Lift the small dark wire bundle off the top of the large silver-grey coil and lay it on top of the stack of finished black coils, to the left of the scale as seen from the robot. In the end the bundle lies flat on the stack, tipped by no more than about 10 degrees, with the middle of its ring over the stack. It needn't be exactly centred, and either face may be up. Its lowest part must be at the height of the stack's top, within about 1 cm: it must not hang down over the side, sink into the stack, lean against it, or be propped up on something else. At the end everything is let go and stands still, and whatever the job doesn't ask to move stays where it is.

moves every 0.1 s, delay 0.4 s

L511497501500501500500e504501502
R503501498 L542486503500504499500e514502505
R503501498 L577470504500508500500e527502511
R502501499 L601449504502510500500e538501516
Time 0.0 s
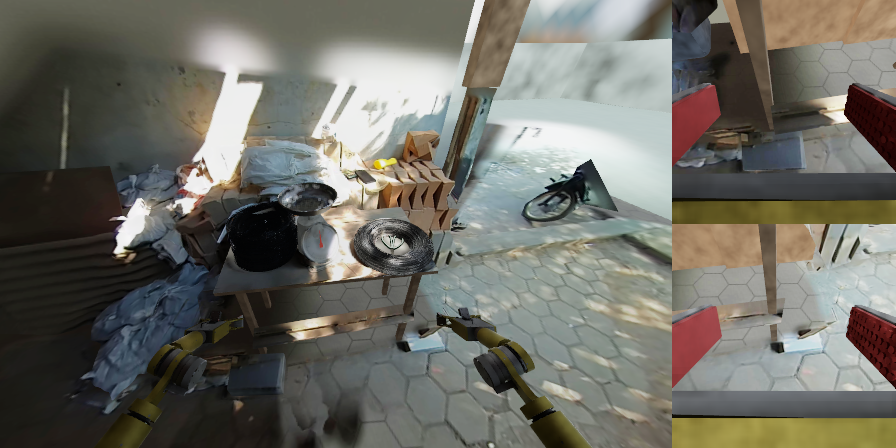C536 R608704379503568574600497499085e610646237 L396706378500568573600499501085e391646238 E500537

L610427503505510499500e545499518
L604411499507508498500e548496519
L589404494509505497500e548493518
L569408491509503496500e543491516
L548424490507501495500e534490513
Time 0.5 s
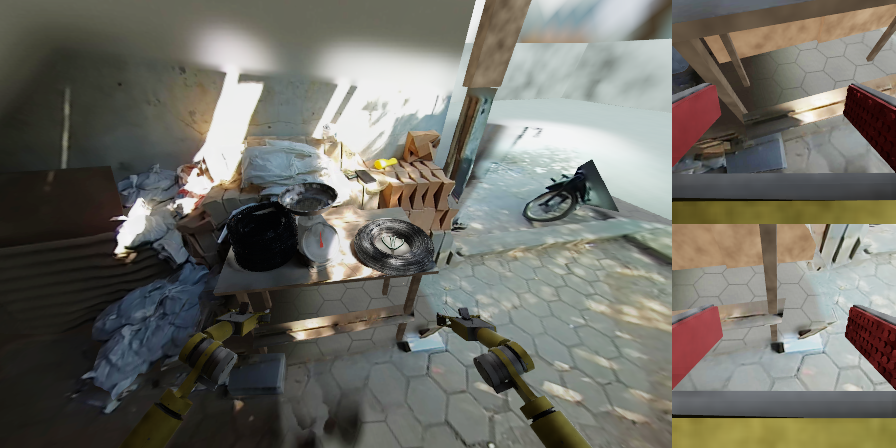C536 R608704379503568574600496499084e610646237 L429691379507568573599503488085e402647243 E500537

L526452494504500496500e521493508
L510481498502500498500e508497503
L503495500
hold
hold
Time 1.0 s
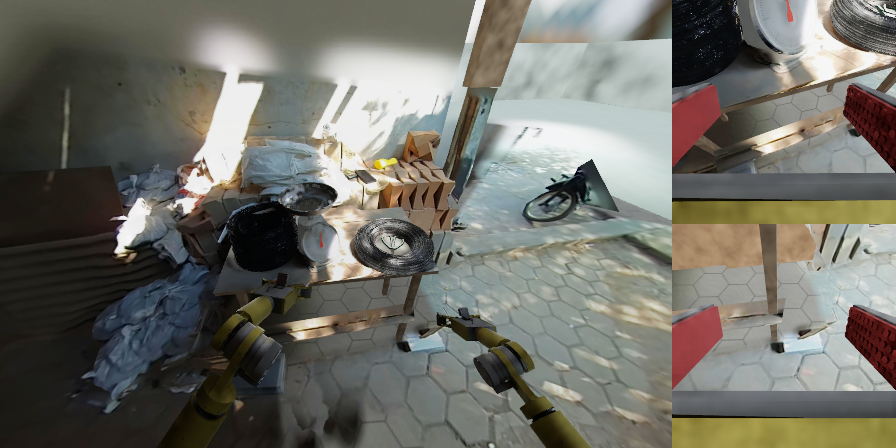C536 R608704379503568574600496499084e610646237 L465649375515558580598502481085e422643251 E500537

hold
B502496499
B505491497
B507487496
B509484496
B510483496
B510483495
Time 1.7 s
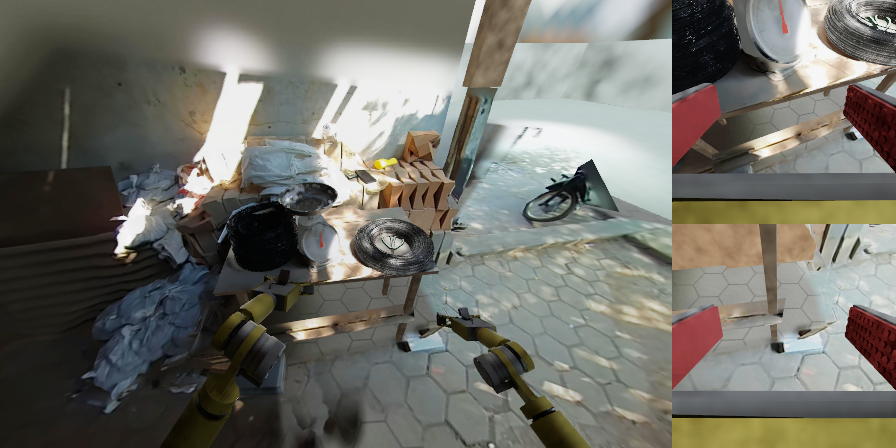C536 R608704379503568574600496499084e611646238 L467645374515557581598501481085e425643252 E500537

B509483495
B509483495
B509483495
B509483495
B510482495
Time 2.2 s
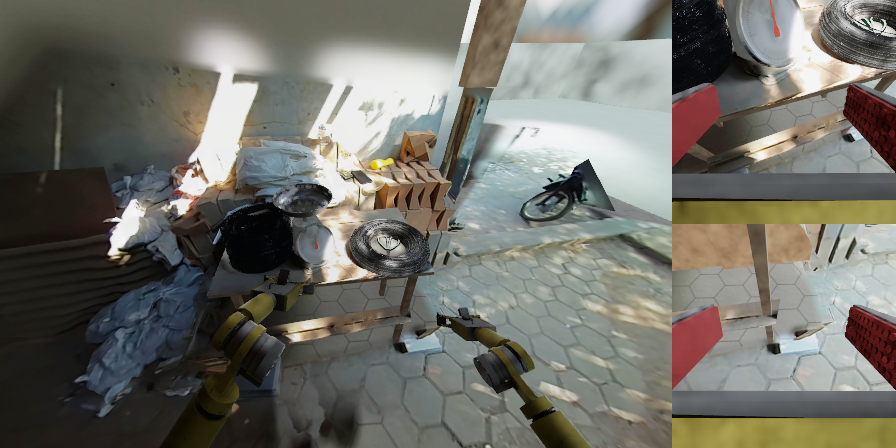C537 R609706377504568574600496498084e609649236 L468648375516557581598501480085e424645252 E500537

B510482495
B510482495
B510483495
B509483495
B509483495
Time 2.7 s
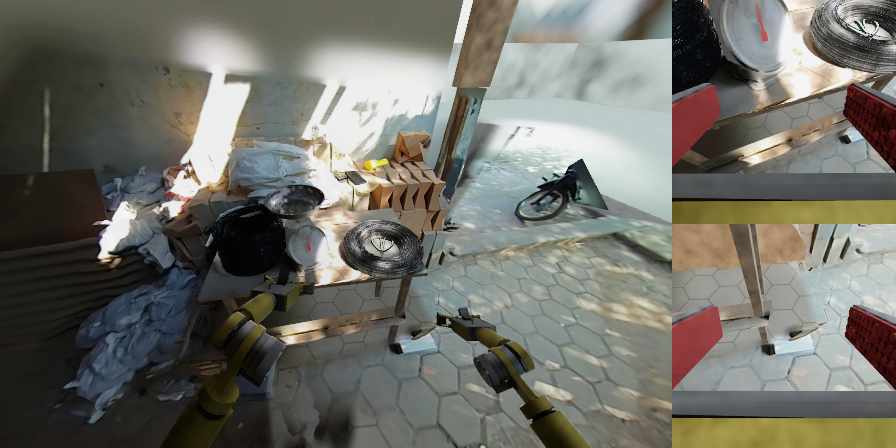C536 R609703380502568574600496500084e613645238 L468644374514557581598501482085e427642251 E500537

B509483495
B510483495
B510483495
B510483495
B509483495
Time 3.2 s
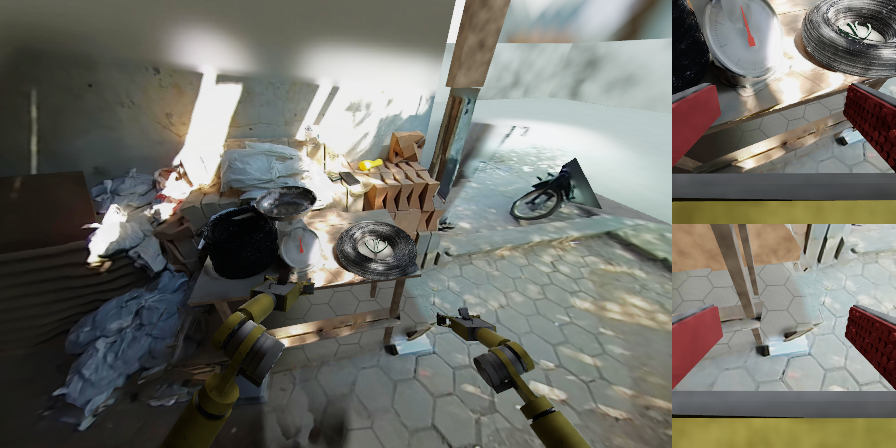C537 R611704378503568574600496499084e613646237 L471645375515557581598501481085e427642252 E500537

B509482494
B509482495
B510482495
B510483495
B510483495
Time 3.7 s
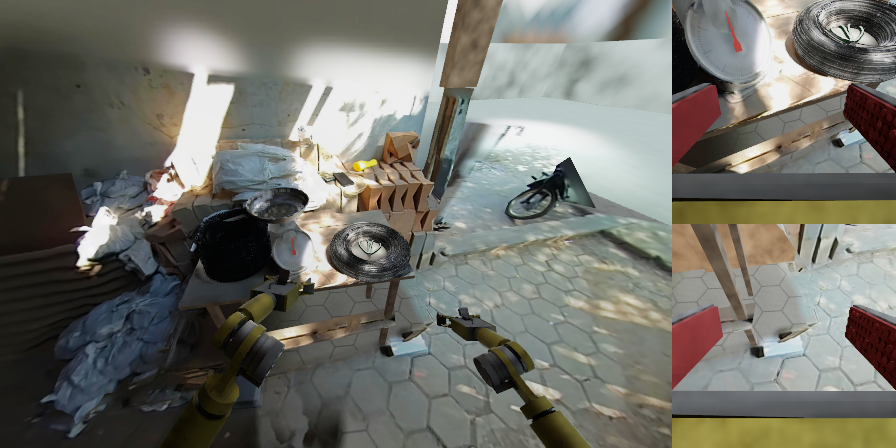C536 R608701379503568574600496500084e611644238 L467643374515557581598501481085e425640251 E500537

B510483495
B509483495
B509483495
B509483494
B510483494
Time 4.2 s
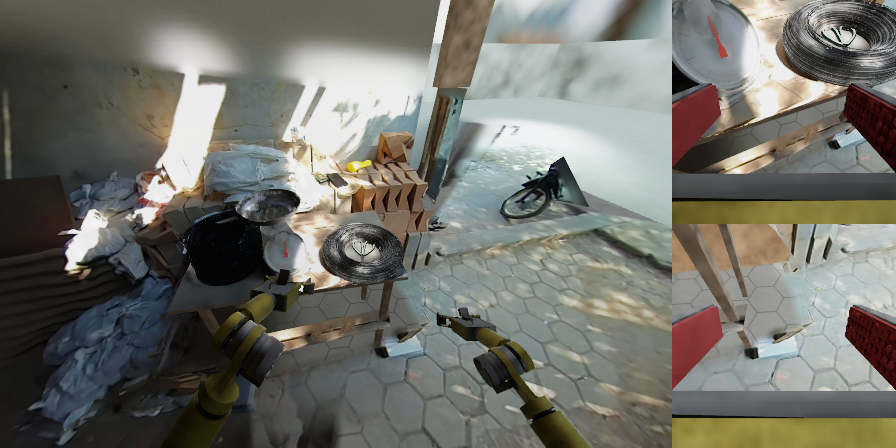C535 R607700379503568574600496499084e609642237 L466641375515557581598501481085e423638253 E500537

B510483495
B510483495
B510483495
B509483495
B509482495
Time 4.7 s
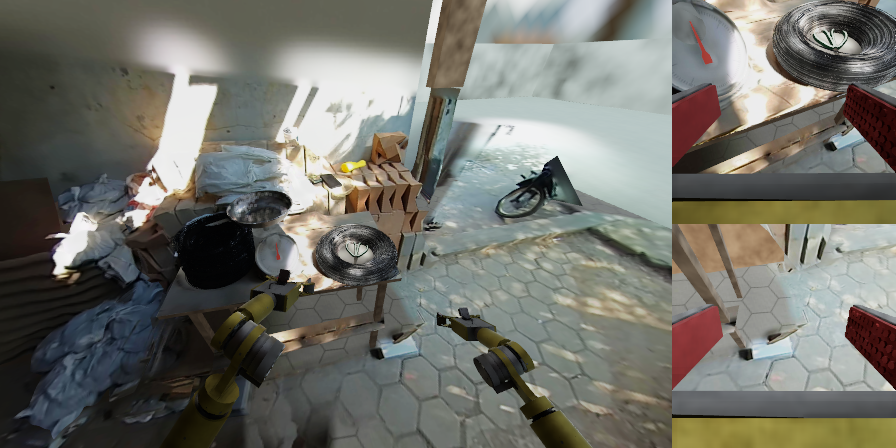C537 R605699376504568574600496498084e606642234 L464641373516557581598501480085e421638251 E500537

B509482495
B510482495
B510483495
B510483495
B510483495
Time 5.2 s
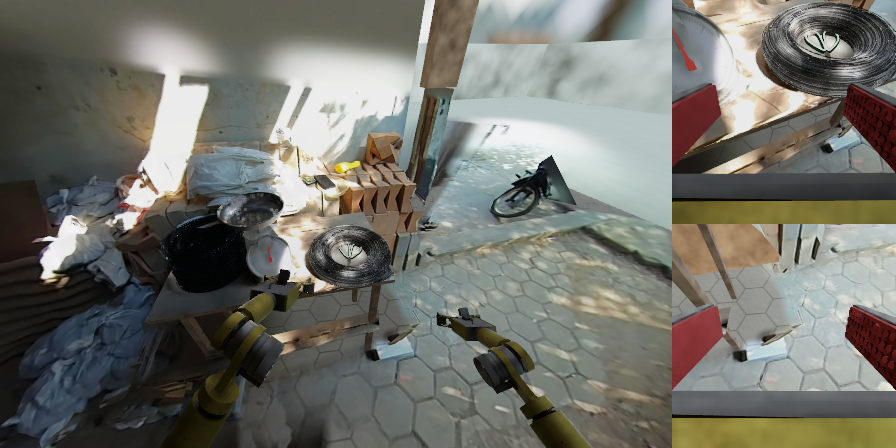C536 R608704381503568574600496500084e612647239 L468646376515557581598501482085e426643253 E500537

B509483494
B509483495
B509483495
B510483495
B510483495
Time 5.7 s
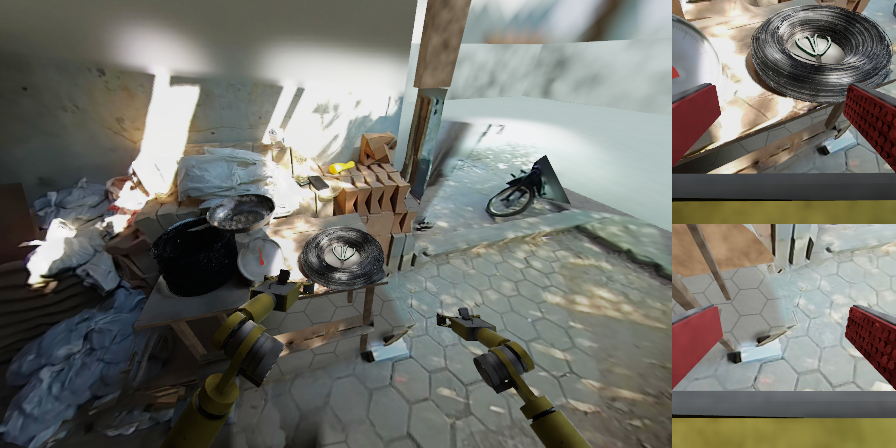C536 R608704380503568574600496499084e610646238 L467646376515557581598501481085e424643253 E500537

B510483495
B510483495
B509483495
B509483494
B509483495
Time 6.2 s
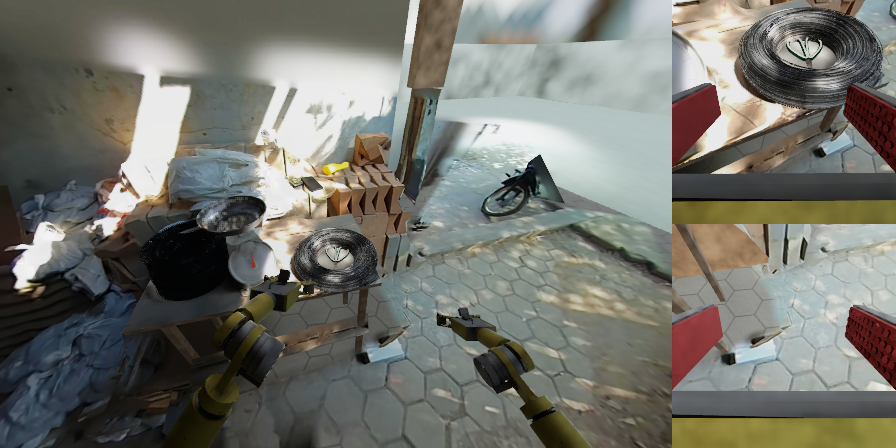C536 R609702381502568574600496500084e613645240 L468644375514557581598501482085e427641252 E500537

B510483495
B510483495
B510482495
B510482495
B510482495
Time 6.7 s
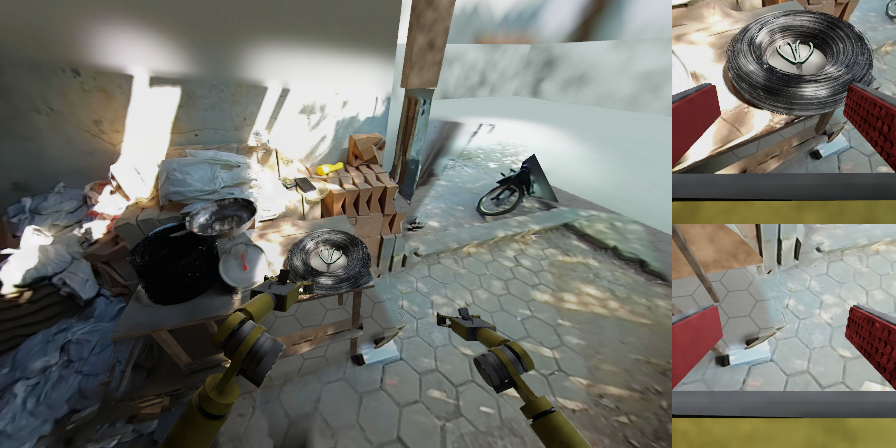C537 R608702378502568574600496501084e613644237 L467643372514557581598501483085e427641248 E500537

B510483495
B510483495
B509483494
B509483495
B509483495
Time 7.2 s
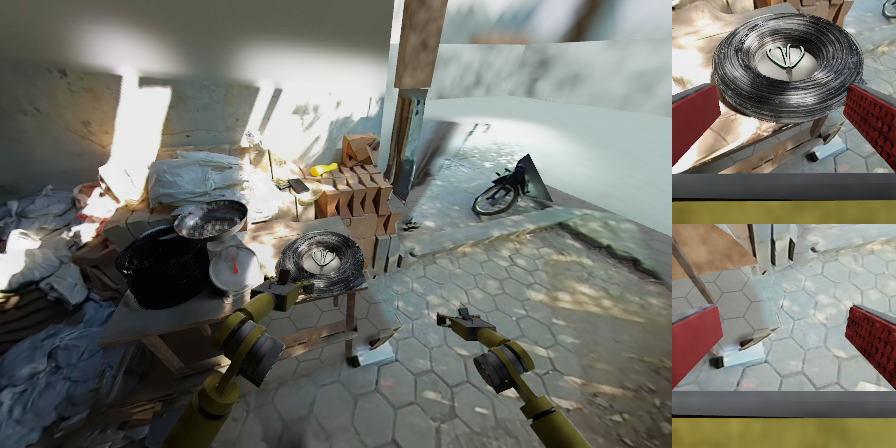C536 R609702375503568574600496499084e612644234 L469643371515557581598501481085e426641248 E500537

B510483495
B510483495
B510483495
B507487496
B505492497
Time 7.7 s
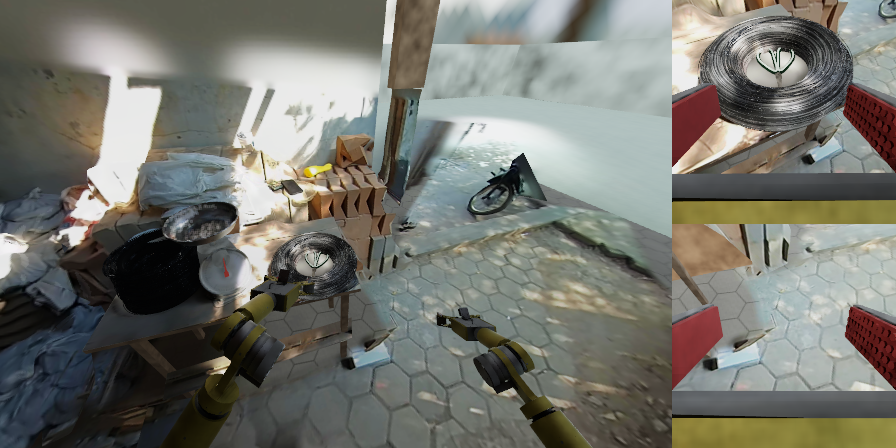C536 R610702379503568574600496499084e612644238 L469643375515557581598501481085e427641252 E500537

B503496498
hold
hold
hold
hold
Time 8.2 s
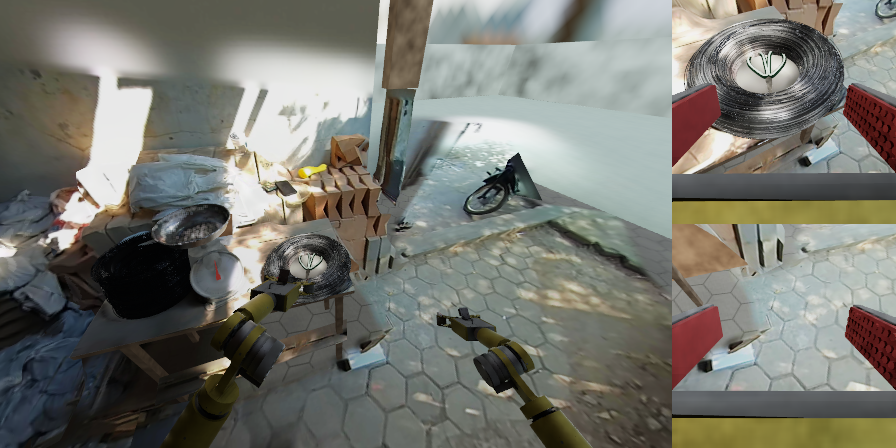C536 R610702378502568574600496500084e613645237 L469644373515557581598501482085e428641250 E500537

L503501501e500500502
L512504506499502500500e498499509
L524507511499505501500e495497519
L531511517499506502500e492495528
L534517521498507503500e491492536
L532523525496507504500e489487543
L523529530495505504500e488483548
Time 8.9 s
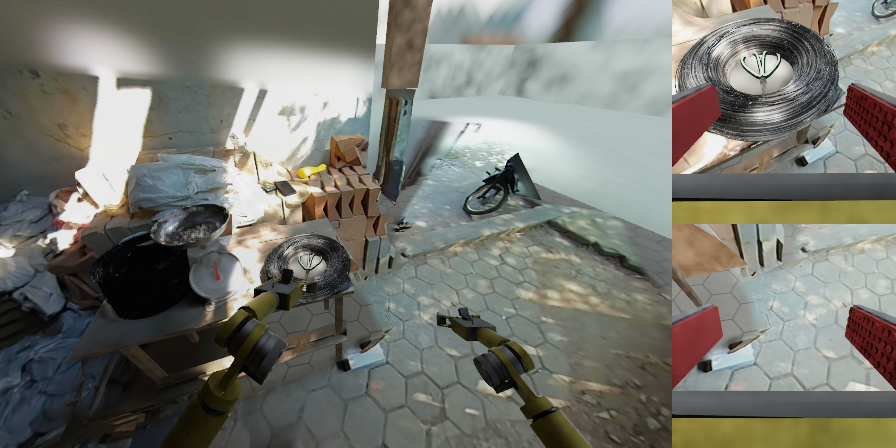C536 R610702378502568574600496500084e613645237 L473645374517557580598500480085e427640253 E500537

L511531535494502505500e487478550
L495534539492498505500e486472552
L479531544492495505500e486467551
L463526547492492505500e485463549
L450519548492488503500e486459545
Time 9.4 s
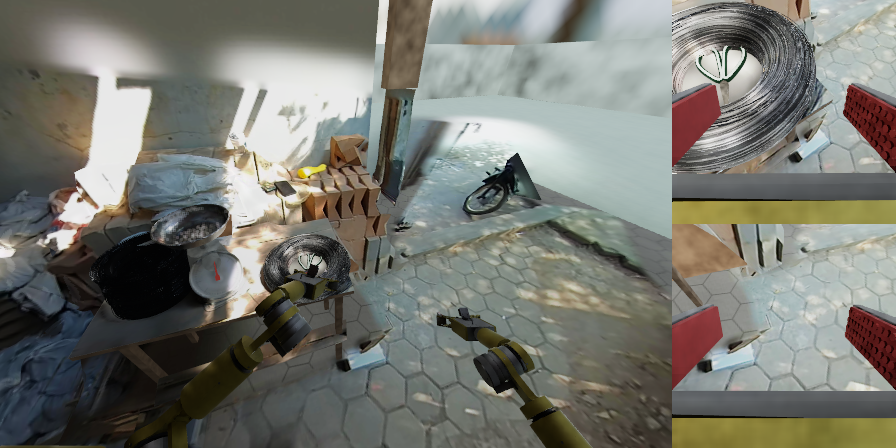C536 R610702378502568574600497500084e613645237 L489658387522564573595503469085e422634273 E500537

L440510548493485502500e487458541
L435501545494483501500e488457535
L436493540495483499500e489459530
L440489534496484498500e490463523
L448487527498486498500e492469517
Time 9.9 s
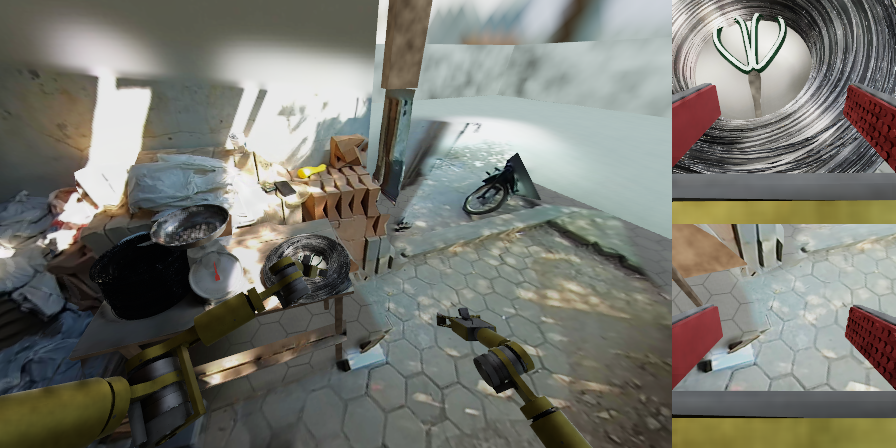C536 R610702378502568574600497500084e613645237 L472673409508577564598505483085e414616297 E500537

L462488518499489499500e494478512
L477492510500494499500e497486507
L491496505e498495502
L498500501
hold
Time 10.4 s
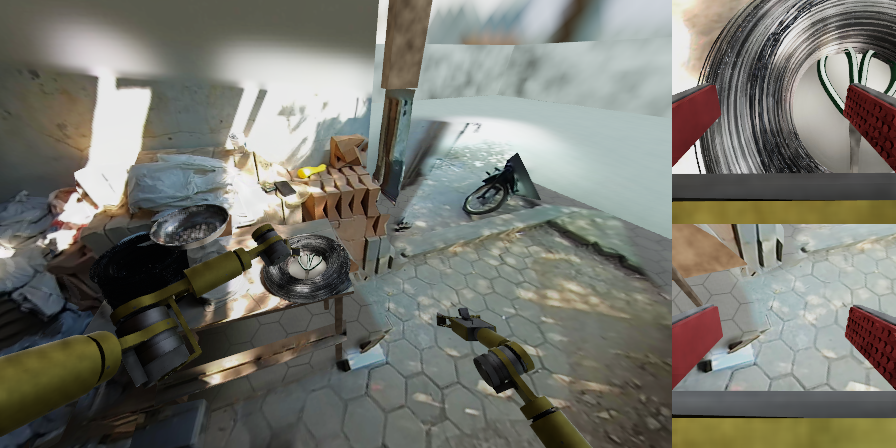C536 R610702378502568574600497500084e613645237 L442670426492582557599502511085e409598310 E500537

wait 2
L500503500500500500460
L500507500500500500460
L500507500500500500466
L499508500499500500486
L500507500499500500505
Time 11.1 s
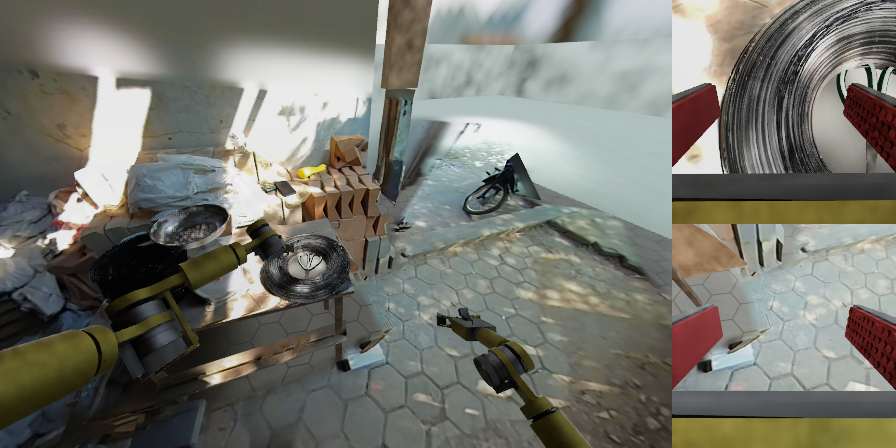C536 R610702378502568574600497500084e613645237 L438669428491581557599501515081e407596312 E500537

L500506500500500500506
L500505500
L500505500
L500504500
L500504499
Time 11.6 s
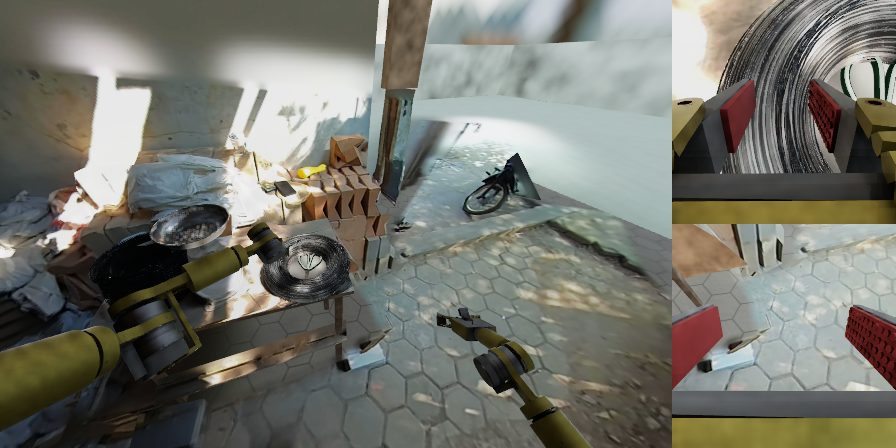C536 R610702378502568574600497500084e613645237 L438673428491582557599501515041e409596312 E500537

L500504500
L499504500
L500503500
L500502500
L500502500
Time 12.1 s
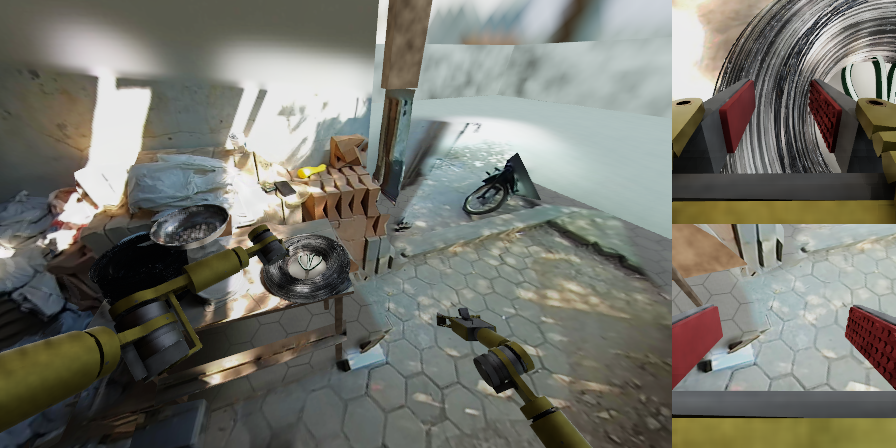C536 R610702378502568574600497500084e613645237 L438674428491582557599501515041e409596311 E500537

L500503500
L500503500
L500503499
L500502499
L500503500
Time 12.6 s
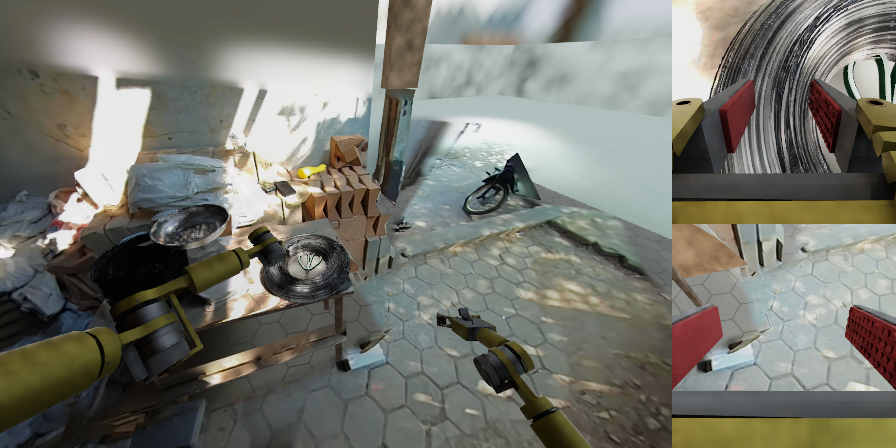C536 R610702378502568574600497500084e613645237 L438676428491582557599501515041e409596311 E500537

L500503500
L499503500
hold
hold
hold
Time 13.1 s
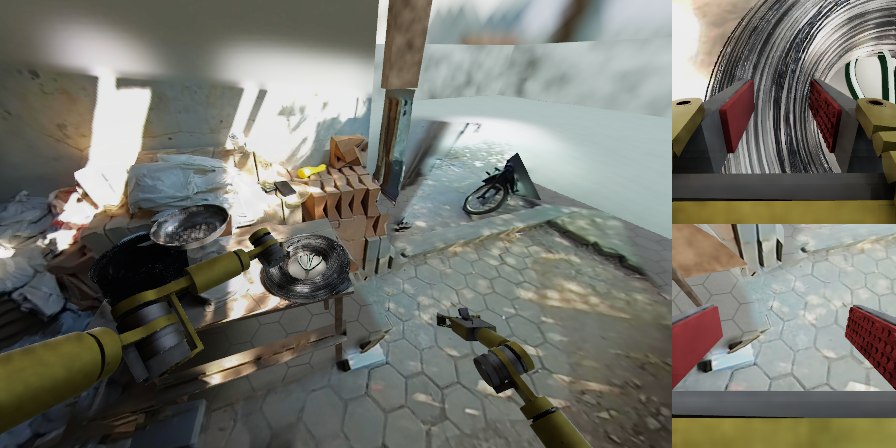C536 R610702378502568574600497500084e613645237 L438677428491582557599501515041e410596311 E500537

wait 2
L500500499500500500495
L501500499500500500495
L500501499500500500495
L500500500500500500492
L500501500500500500492
L500500500500500500492
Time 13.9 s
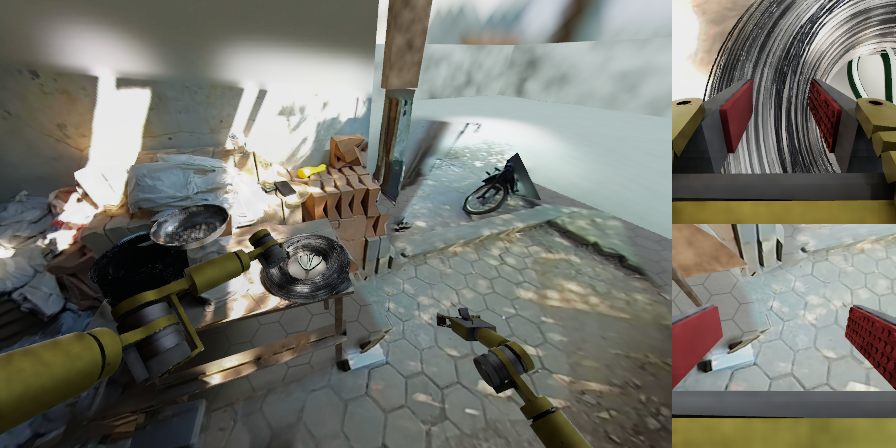C536 R610702378502568574600497500084e613645237 L437678428491582557599501515039e410597311 E500537

L500500499500500500492
L500500499500500500492
L500500500500499500492
L499501500500499500493
L500500500500500500493
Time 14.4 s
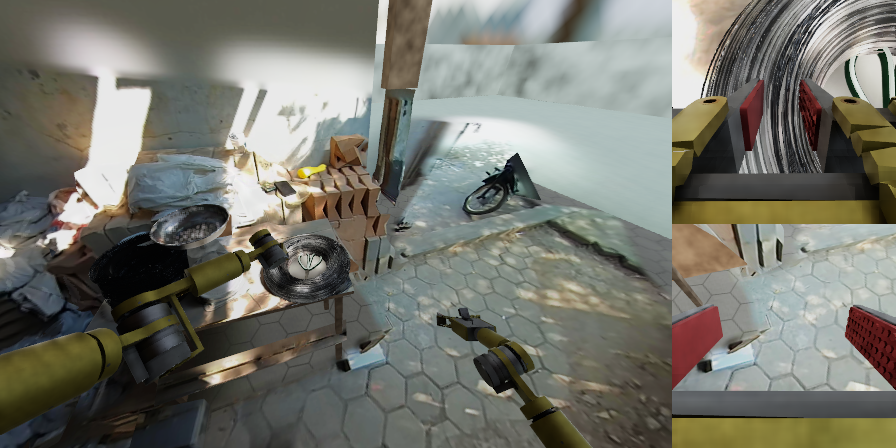C536 R610702378502568574600497500084e613645237 L438678428491582557599501515025e410597311 E500537

L500500500500500500494
L500500500500500500495
L500500500500500500495
L500494500500500499490
L500488500500500498490
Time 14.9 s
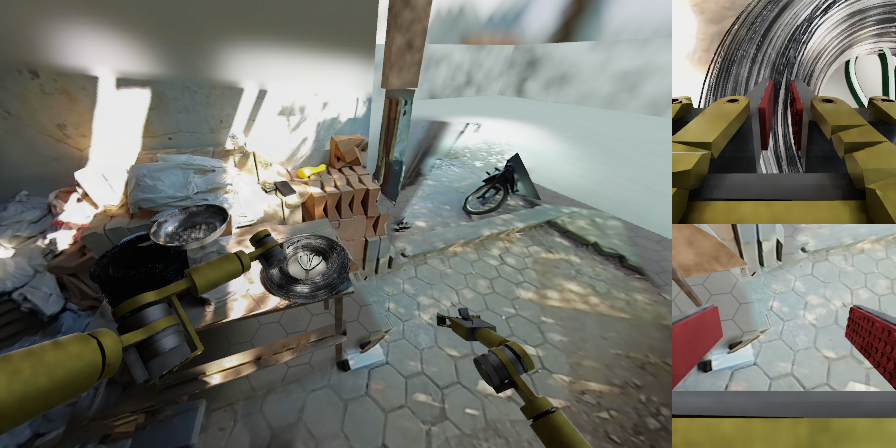C536 R610702378502568574600497500084e613645237 L438678428491582557599500515012e410597311 E500537

L500486500501500497490
L500485500501500496490
L499491501
L500491501500499498490
L500487500500499497491
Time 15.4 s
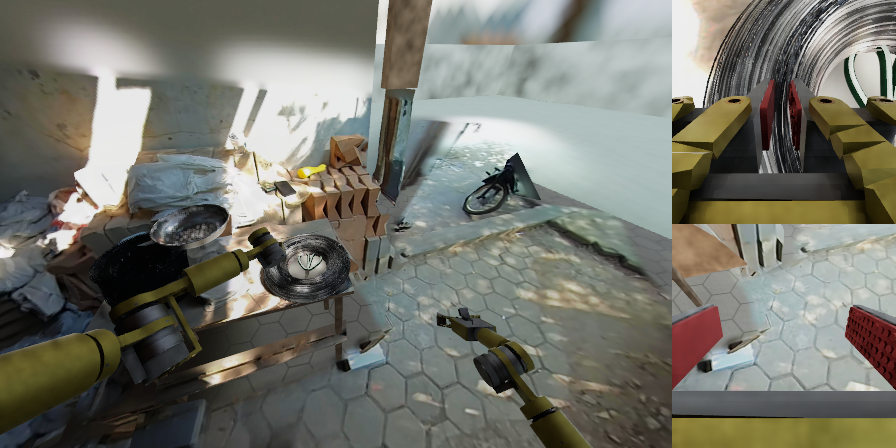C536 R610702378502568574600497500084e613645237 L438676427492582556599500515011e408597311 E500537

L501485501501500496491
L500485501501500497491
L499491500
L500497501
hold
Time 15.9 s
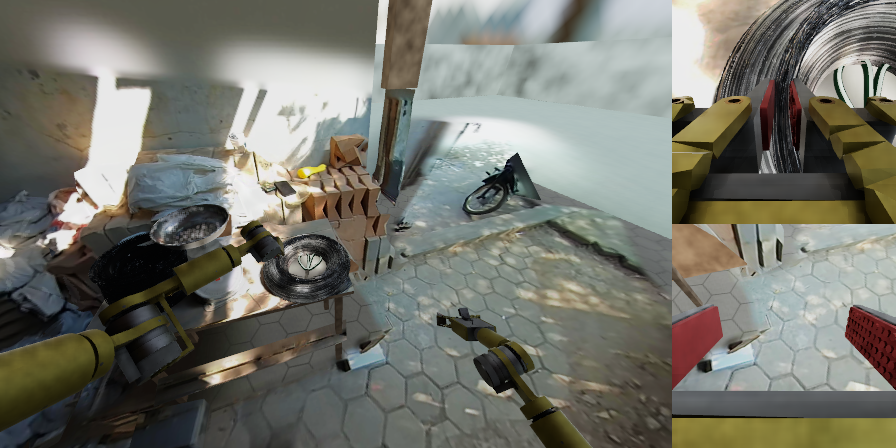C536 R610702378502568574600497500084e613645237 L438670427496582557599495515011e404598311 E500537

hold
hold
hold
L500500498500500499491e497502499
L499502493498502498491e493505497
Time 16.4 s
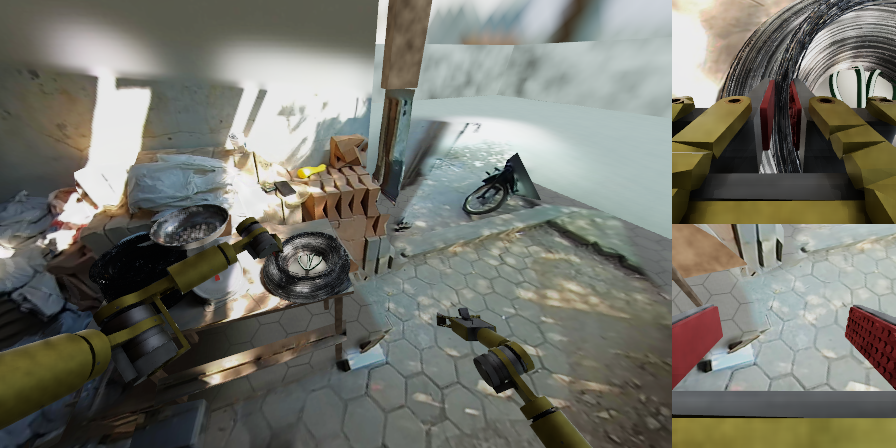C536 R610702378502568574600497500084e613645237 L437667427497582557599493515011e401599310 E500537

L496505485495504498491e489509495
L494506479494506497491e484513492
L493505473494508495491e479516489
L491502468493510495491e475518486
L489497465494513495491e474518484
L487490463496515494491e471519481
L484484461498517494491e469519478
